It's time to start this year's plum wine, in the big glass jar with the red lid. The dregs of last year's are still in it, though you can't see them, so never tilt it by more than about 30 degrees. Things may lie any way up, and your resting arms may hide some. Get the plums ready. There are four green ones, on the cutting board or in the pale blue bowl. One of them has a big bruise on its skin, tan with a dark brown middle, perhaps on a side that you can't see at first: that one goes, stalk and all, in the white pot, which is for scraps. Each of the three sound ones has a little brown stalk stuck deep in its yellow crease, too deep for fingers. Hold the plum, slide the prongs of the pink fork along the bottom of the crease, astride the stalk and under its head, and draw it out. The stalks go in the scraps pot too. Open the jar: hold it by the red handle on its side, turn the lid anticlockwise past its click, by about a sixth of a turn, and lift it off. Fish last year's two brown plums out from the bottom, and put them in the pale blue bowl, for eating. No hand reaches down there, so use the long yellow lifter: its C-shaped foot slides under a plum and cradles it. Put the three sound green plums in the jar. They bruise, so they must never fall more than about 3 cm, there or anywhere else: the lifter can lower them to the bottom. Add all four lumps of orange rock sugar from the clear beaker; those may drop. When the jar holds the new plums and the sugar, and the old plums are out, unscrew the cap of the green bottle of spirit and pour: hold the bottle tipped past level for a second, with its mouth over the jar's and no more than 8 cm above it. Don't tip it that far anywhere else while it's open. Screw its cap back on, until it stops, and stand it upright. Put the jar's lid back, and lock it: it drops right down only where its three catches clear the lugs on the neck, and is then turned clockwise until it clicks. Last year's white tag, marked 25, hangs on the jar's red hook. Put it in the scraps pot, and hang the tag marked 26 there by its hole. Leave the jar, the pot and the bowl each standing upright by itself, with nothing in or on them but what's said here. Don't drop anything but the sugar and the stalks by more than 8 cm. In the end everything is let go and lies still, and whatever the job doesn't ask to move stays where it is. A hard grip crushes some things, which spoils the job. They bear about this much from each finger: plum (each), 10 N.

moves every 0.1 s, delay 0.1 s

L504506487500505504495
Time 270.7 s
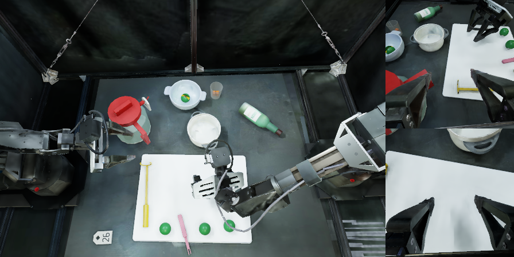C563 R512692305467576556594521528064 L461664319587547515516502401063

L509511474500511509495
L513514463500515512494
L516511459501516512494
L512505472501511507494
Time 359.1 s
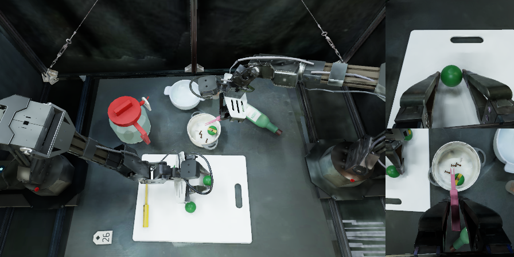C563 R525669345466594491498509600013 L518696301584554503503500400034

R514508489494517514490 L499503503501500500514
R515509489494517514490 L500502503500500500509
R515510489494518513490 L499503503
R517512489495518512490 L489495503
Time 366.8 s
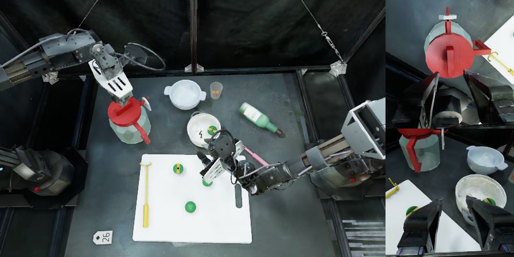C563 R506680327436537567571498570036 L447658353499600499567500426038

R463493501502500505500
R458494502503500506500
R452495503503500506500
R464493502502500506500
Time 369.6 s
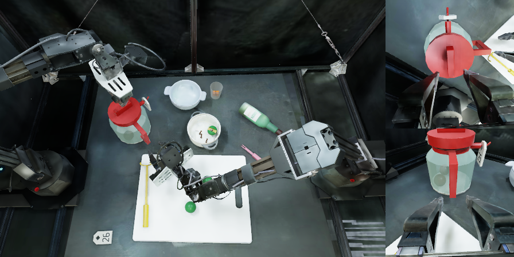C563 R470687328433521571573500568036 L447658353499600499567500426038

R500498500
hold
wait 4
R494501506 L500508500
R489503513 L500516499
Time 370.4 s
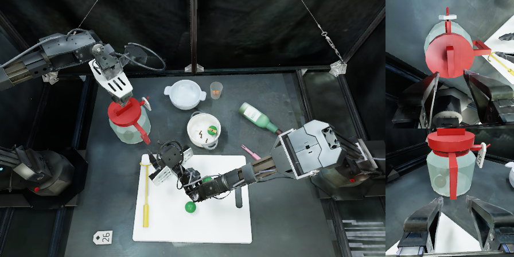C563 R469686328433521571573501568036 L447658353499600499567500426038

R486506518 L500522498
R486513520 L499524498
R486515518 L498524498
R486515515502499497500 L497524498
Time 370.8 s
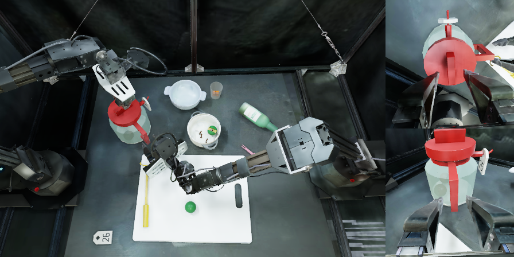C563 R464685334433520572574504568036 L448663354500600500567500426038

R491513509502499498500 L497517497
R496512504 L497510497
R499511500 L497505498
R500510499 L497504498
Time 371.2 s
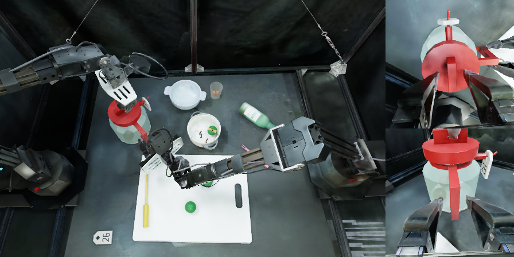C563 R461686337433520572574503568036 L448668354500600500567500426038

R500510499 L497504498
R500510499500499497464 L497504497500500501463
R501508499500500498464 L497503498500500501463
R501505500500500499478 L499501499500500500477
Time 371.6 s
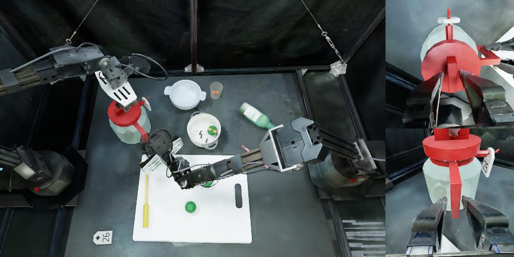C563 R461687337433520571573502568018 L447668353500600499568500426018

R501504500500500499487 L499501499500500500488
R501504499500500499487 L499501499500500500488
R500503499500500499487 L499501499500500500488
R501504499 L499501500500483500490
R501503500 L499501500499465500490
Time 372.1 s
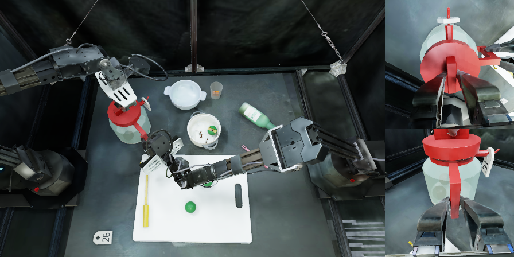C563 R461687337433520572573501568014 L447668353500600500570500428014

R500502500 L500501500499456500490
R500503500 L499501501499454500490
L500501500499454500490
L500501500499453500490
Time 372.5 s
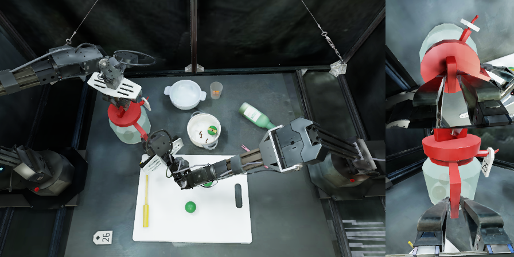C563 R461687337433520572573501568014 L446668353500600500597500474014

L499501500499453500490
L499501500499454499490
R501502500 L499501500499471500490
R501502500 L500500500499488500490
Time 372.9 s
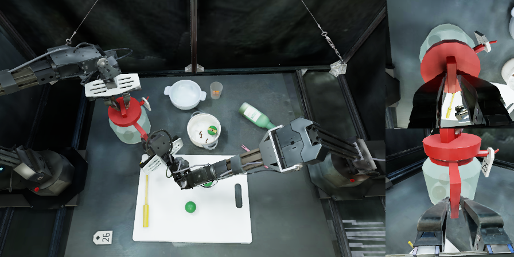C563 R461687337433520572573501568014 L445668354501600500595499530014

hold
hold
L500496499
L500491500
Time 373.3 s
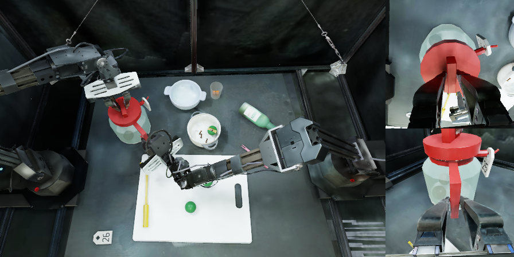C563 R461687337433520572573501568014 L445668354501600500593499536014

L500492499
L501489501
R501502501 L502486502
R501502501 L502485501
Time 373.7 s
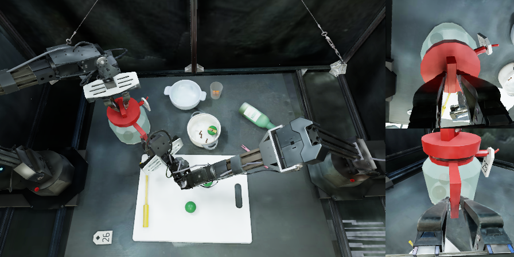C563 R461687337433520571573500568014 L445668353500600498593501536014

R501501501 L502485501
R501502501 L502484501
R501501501 L503483502
R501501501 L502486502
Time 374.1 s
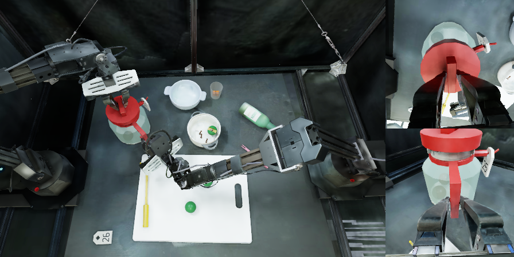C563 R461687337433520571573500569014 L444665353499600498593502536014

R501501501 L503488502502500498490
R501502501 L503490503502500498490
R501502501 L503491503502500498490
R501502501 L503491503502500498490
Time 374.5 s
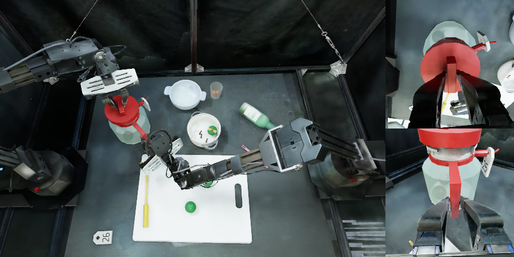C563 R461687337433520571573501568014 L444664352499600497593502537014

R501502501 L503491503502500498490
R501502501 L502493503
R501502501 L501496502
R501502501 L501498501
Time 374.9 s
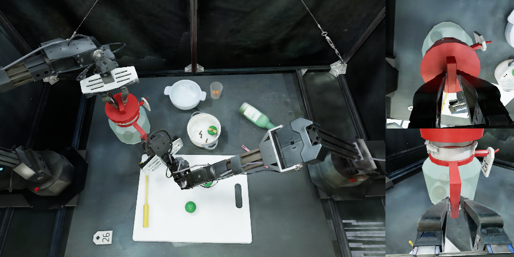C563 R461687337433520571573501568014 L445662353500600499593500537014

R501502501
R501502501
R501502501
R501502501
R501502501
R501502501500500500521 L494489507500495500490
R501502501500500500521 L489477514500490500490
R501500501500500500516 L481476524500486500490
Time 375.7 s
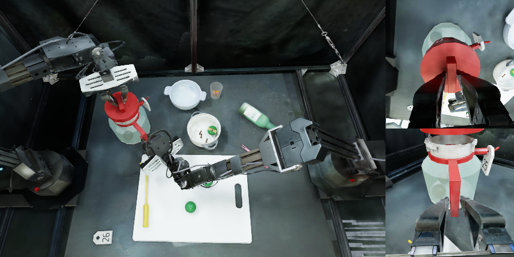C563 R461689337433521571573501568024 L444660354500600499592500539014

R498492500 L475483530500485500490
R498492500 L479490525500488500490
R498492500 L479499525500489500490
R498492500 L478507527500490500490
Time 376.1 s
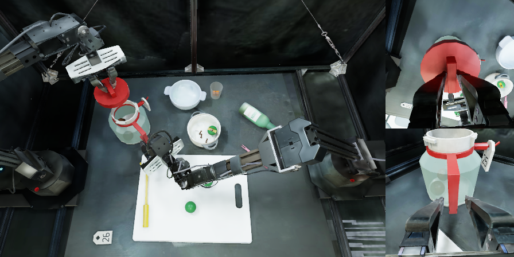C563 R462690337433522571573501568033 L437654363501600500585499553014

R499492500 L478510528500490500490
R504492493 L479518528499490501490
R510490487499499501500 L479525526499491501490
R513491480 L479529526499491501490
